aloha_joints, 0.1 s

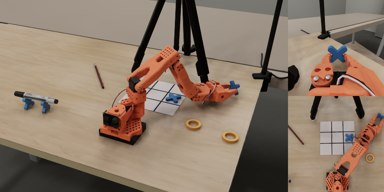R joints 38 59 2 -53 93, 292 -215 28, 78 -60 -15, -61 -79 -1, 25. Camera -677 -368 565, 78 36 -51, 42 -91 0
[0.657, 1.026, 0.043, -0.921, 1.622, 0.22]

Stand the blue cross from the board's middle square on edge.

[0.668, 1.103, -0.015, -0.944, 1.624, 0.11]
